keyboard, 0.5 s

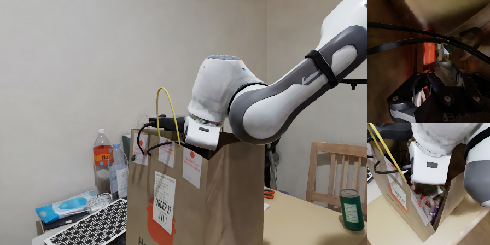R -19 264 592, -31 93 22, 72 8 69, 39. Camera 491, -1 15 99, 100 4 0

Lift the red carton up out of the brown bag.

> a2 f1 w2 x1
